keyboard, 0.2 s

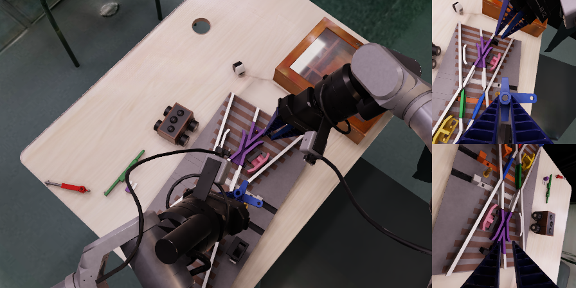R 116 920 347, -60 77 -20, -79 -55 26, 20. L 40 861 202, 47 72 51, 87 -26 -42, 17. Camera 1024, 0 94 34, 100 0 0

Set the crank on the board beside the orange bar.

R> x1 L> d9 f27 w3 i3 e3 j6 x17
